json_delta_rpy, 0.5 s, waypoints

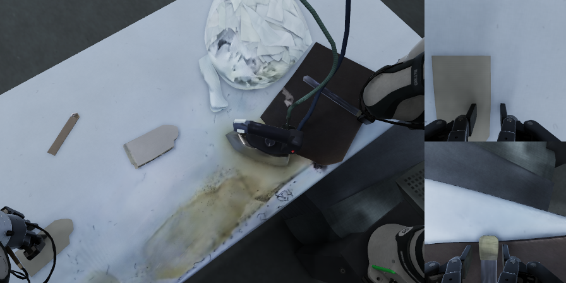R 316 -504 24, 2 -1 -100, -28 96 -1, 43. L 546 397 20, 5 1 -100, 99 14 5, 35. Camera 270 55 813, 27 -18 -95, -57 -82 0

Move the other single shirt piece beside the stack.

{"right": {"position": {"x": -0.1, "y": -1.1, "z": -8.1}, "rotation": {"roll": 0.4, "pitch": 1.0, "yaw": 0.0}}, "left": {"position": {"x": -4.1, "y": -0.8, "z": -7.6}, "rotation": {"roll": 0.0, "pitch": 0.8, "yaw": -0.1}, "grip": 0.00}}
